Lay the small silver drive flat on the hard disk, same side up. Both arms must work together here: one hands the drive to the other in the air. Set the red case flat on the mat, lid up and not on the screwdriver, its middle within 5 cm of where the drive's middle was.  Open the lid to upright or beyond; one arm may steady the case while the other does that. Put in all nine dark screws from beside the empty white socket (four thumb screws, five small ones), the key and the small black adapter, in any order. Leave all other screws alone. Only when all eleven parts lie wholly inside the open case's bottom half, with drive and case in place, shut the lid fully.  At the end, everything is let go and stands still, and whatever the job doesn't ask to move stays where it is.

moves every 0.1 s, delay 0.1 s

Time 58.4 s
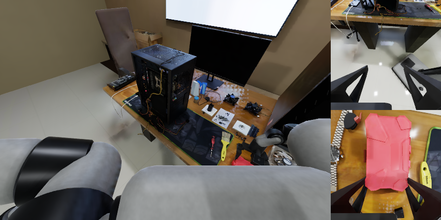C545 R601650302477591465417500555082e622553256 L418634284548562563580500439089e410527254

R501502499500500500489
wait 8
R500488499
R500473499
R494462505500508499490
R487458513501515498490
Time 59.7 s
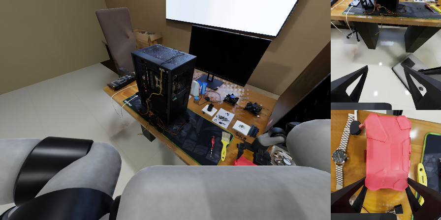C545 R600645301476591465418500558082e623548256 L418634284548562563580500439089e410527254

R478473516501521499490
R473490517500525499490
R468499517500527500490
R465499516500527501490
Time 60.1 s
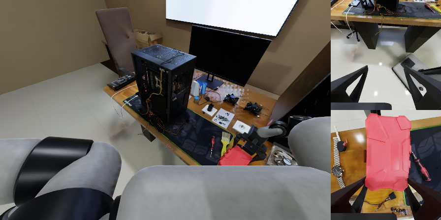C545 R590637308468591475441501581082e624535256 L418634284548562563580500439089e410527254

R468496519501527500490
R468496520501527500490
R466497518500527501490
R464497519500527501490
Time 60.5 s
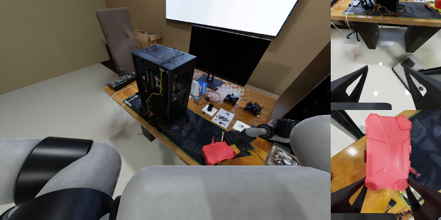C545 R577637315461592490478501598082e624534256 L418634284548562563580500439089e410527254

R461496520501527502490
R461496520502526502490
R463498519501526501490
R461497519501526502490
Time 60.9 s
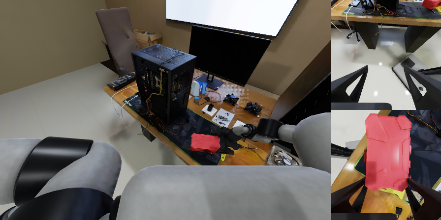C545 R566637322461592506514500599082e623541257 L418634284548562563580500439089e410527254

R466508517501518503490
R472520513501511503490e485536512
R484527509500506501490e487527511
R492526507
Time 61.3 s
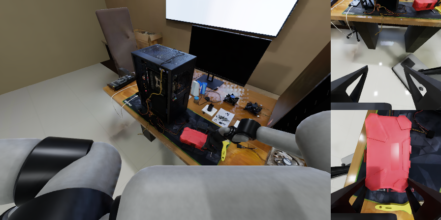C545 R552643327463591517542501591082e618557260 L418634284548562563580500439089e410527254

R495514511
R493509503
R496504500
R496501499
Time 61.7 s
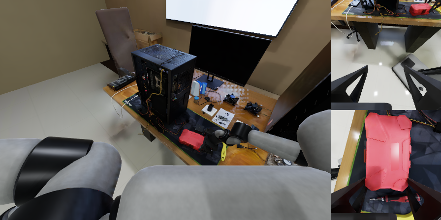C545 R552649329464591519543499590082e616562262 L418634284548562563580500439089e410527254

R497500500500499501514
R497500500500499501509
R497500500500499501507
hold
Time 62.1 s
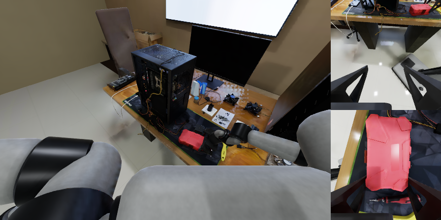C545 R551649329463591519543499590089e616563261 L418634284548562563580500439089e410527254

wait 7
R501500500501500504500
R501498499503501507500
R506499496504502509500
R508499496505502511500
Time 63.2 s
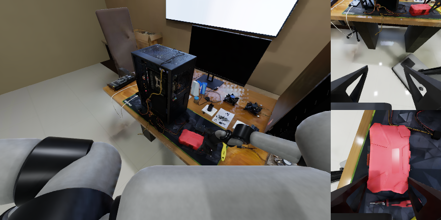C545 R549648330457588520542500591089e616562260 L418634284548562563580500439089e410527254

R507499496504502509500
R507500497503502507500
R505501498502501504500
R506503498
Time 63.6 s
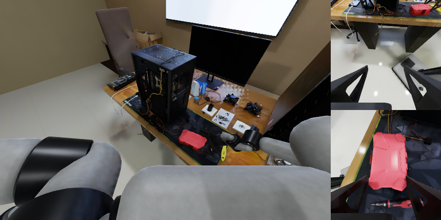C545 R550646329444578526543500590089e619559256 L418634284548562563580500439089e410527254

R504503499500501499483
R503502500500501499483
R503502500499501499490
R503502500500501499490
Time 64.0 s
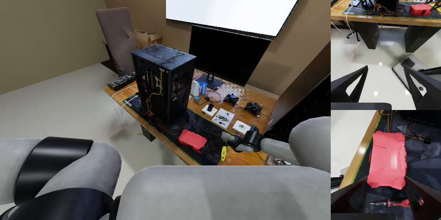C545 R550646329444578527543500590083e619558256 L418634284548562563580500439089e410527254

R502502500500501499490
R503499500495501502490
R502497500489500505490
R503494501482499508490
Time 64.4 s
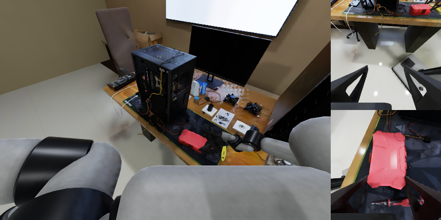C545 R550646329443578526544502590083e620558256 L418634284548562563580500439089e410527254

R503492504479500511490
R502492505478500512490
R502491506478500511490
R501491507477500511490
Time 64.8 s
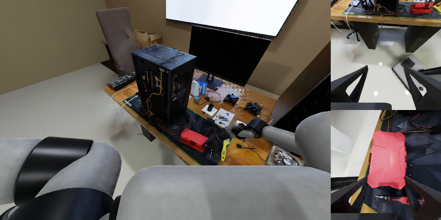C545 R553642330433574504541533585083e618558260 L418634284548562563580500439089e410527254

R501490509478500512490
R500491510479500513490
R499491511479500513490
R497493510483500510490
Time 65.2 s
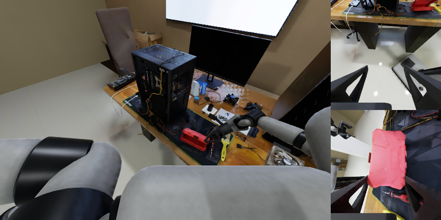C545 R555639332421559482534566568083e613562269 L418634284548562563580500439089e410527254

R497494509487499508490
R496495506494499505490
R495497503
R496499501
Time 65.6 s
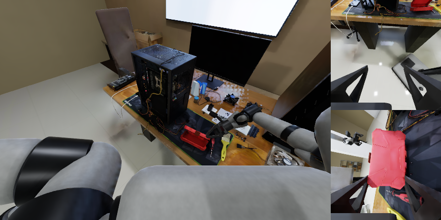C545 R556638335415545472526581553083e607565276 L418634284548562563580500439089e410527254

R497500501
R497500501
R497499501
R497500501
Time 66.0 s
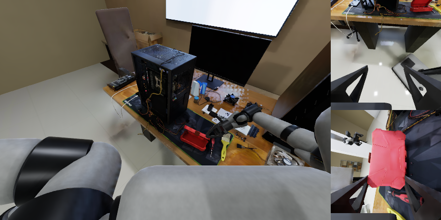C545 R556637335415545472526581553083e607565276 L418634284548562563580500439089e410527254

hold
hold
hold
hold
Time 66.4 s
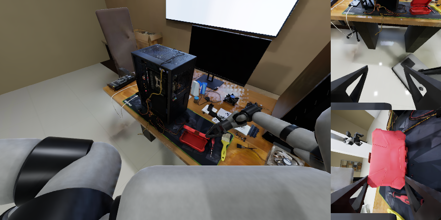C545 R556637335415545472525581553083e607565277 L418634284548562563580500439089e410527254

hold
R500501500500500500514
R500501500500500500508
R500501500500500500507
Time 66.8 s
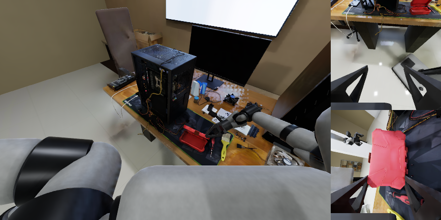C545 R555637335415545472525581553086e607565277 L418634284548562563580500439089e410527254

hold
hold
hold
R512495504
R524488508
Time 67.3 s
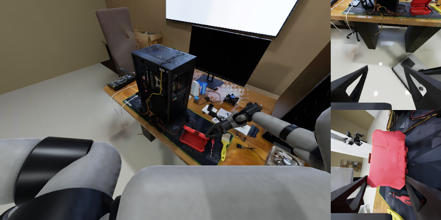C545 R555637335415545472525581553089e607565277 L418634284548562563580500439089e410527254

R524485504510501497500
R519487496520502493500
R513489487528502491467
R512495479530503490467
